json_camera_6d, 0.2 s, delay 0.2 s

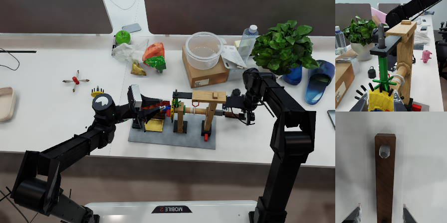R 321 14 925, 4 48 88, 17 -87 47, 39. L -24 -25 732, 97 -24 9, 25 84 -48, 24. Camera 863, -4 -48 -88
{"right": {"position": [0.321, 0.014, 0.925], "rotation": [-0.984, -0.132, 0.122, 0.174, -0.868, 0.465], "gripper": 0.039}, "left": {"position": [-0.024, -0.025, 0.732], "rotation": [-0.035, -0.487, -0.873, 0.253, 0.841, -0.479], "gripper": 0.024}}

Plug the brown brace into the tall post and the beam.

{"right": {"position": [0.322, 0.020, 0.937], "rotation": [-0.984, -0.131, 0.121, 0.173, -0.870, 0.462], "gripper": 0.040}, "left": {"position": [-0.024, -0.025, 0.732], "rotation": [-0.035, -0.486, -0.873, 0.253, 0.841, -0.479], "gripper": 0.026}}
